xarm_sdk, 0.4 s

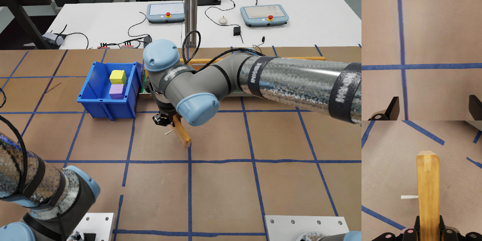R 396 42 159, 14 -6 -99, 51 -85 13, 22. L 296 670 121, 0 0 -100, 0 -100 0, 87. Camera 3 -7 746, 56 4 -83, 2 -100 -4
right.set_servo_cartesian([396.4, 42.4, 158.8, 172.8, -5.2, 31.5])
right.set_gripper_position(218)
left.set_servo_cartesian([296.0, 669.6, 121.1, 180.0, 0.1, 0.2])
left.set_gripper_position(849)

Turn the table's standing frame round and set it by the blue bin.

right.set_servo_cartesian([377.7, 206.1, 159.0, 180.0, 3.6, -15.2])
right.set_gripper_position(0)
left.set_servo_cartesian([296.1, 669.6, 121.0, 179.9, 0.2, 0.2])
